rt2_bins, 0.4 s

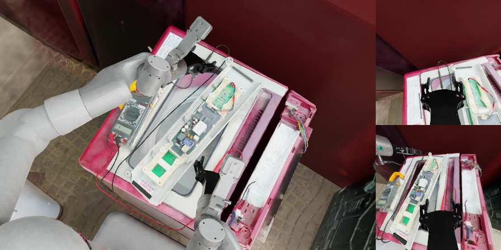R 409 -85 77, 74 26 -62, 19 -97 -18, 71. L 676 102 73, 73 -15 -67, -20 -98 0, 71. Camera 180 -137 1134, 26 16 -95, 49 -87 -1

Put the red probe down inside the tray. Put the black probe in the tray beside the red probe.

0 131 127 110 109 126 118 153 133 128 109 128 128 130 154
